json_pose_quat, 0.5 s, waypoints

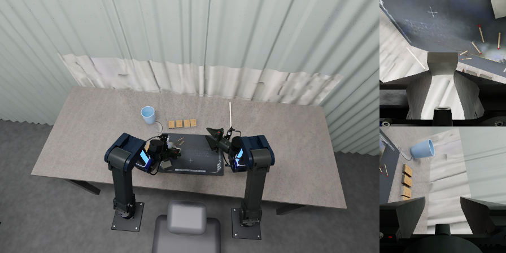R 388 -78 201, 63 76 -16, 28 -3 96, 57. L 322 84 109, 55 -52 -65, 24 84 -48, 31. Camera -100 -21 1161, 48 3 -88, 6 -100 0
{"right": {"position": [0.388, -0.078, 0.201], "rotation": [0.148, 0.341, 0.681, 0.632], "gripper": 0.057}, "left": {"position": [0.322, 0.084, 0.109], "rotation": [0.314, 0.036, 0.908, -0.277], "gripper": 0.031}}

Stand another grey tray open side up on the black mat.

{"right": {"position": [0.387, -0.078, 0.201], "rotation": [0.148, 0.340, 0.681, 0.632]}, "left": {"position": [0.378, 0.021, 0.156], "rotation": [0.281, -0.211, 0.818, -0.455], "gripper": 0.021}}
